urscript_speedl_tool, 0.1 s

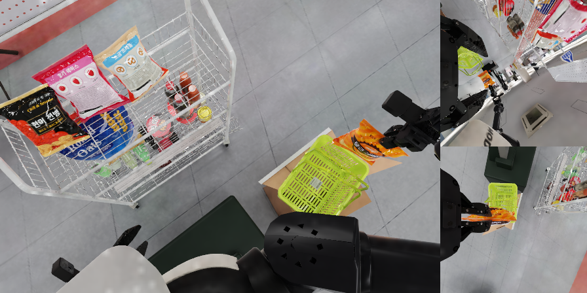R 492 844 217, -2 99 15, 61 -11 78, 10. L -200 822 -45, 64 -4 77, 42 -82 -39, 94. Camera 936, 0 97 22, 100 0 0

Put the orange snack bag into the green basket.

speedl(in_tool([-0.020, 0.010, 0.008, -0.01, -0.01, 0.08]), a=5) # right
rq_move(254) # right
speedl(in_tool([0.000, 0.000, 0.000, 0.00, 0.00, 0.00]), a=5) # left
rq_move(0) # left
